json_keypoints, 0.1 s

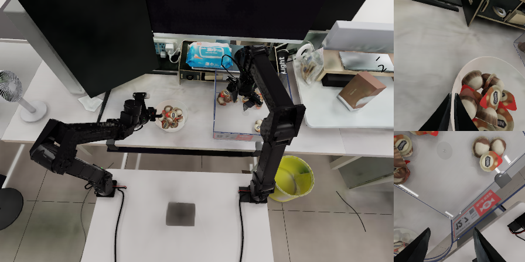R 322 -222 168, -11 -1 -99, -75 -66 9, 53. L 346 148 57, 73 -35 -59, -19 -93 32, 5. Camera -177 -49 890, 46 0 -89, 4 -100 2
{"right": {"points": [334.9, -220.6, 287.1, 349.5, -197.5, 164.6, 294.6, -245.9, 170.9]}, "left": {"points": [258.7, 189.9, 128.2, 343.5, 136.3, 61.2, 348.0, 159.1, 53.2]}}

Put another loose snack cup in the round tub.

{"right": {"points": [337.1, -273.3, 252.4, 342.7, -259.3, 127.8, 292.5, -310.9, 141.3]}, "left": {"points": [258.6, 189.8, 128.3, 343.8, 138.3, 60.5, 347.5, 156.9, 54.0]}}
